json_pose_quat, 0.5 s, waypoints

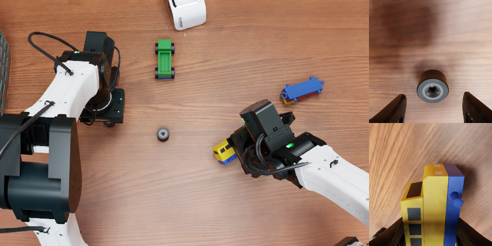R 269 -81 49, 33 28 -90, -78 -46 -43, 40. L 350 211 37, -1 0 -100, -5 -100 0, 45. Camera 24 60 916, 33 -3 -94, -4 -100 2
{"right": {"position": [0.269, -0.081, 0.049], "rotation": [0.209, -0.852, 0.475, -0.077], "gripper": 0.040}, "left": {"position": [0.350, 0.211, 0.037], "rotation": [0.001, -1.000, 0.025, 0.006], "gripper": 0.045}}

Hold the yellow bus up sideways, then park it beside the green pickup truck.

{"right": {"position": [0.295, -0.083, 0.053], "rotation": [0.345, -0.816, 0.433, -0.166], "gripper": 0.000}}
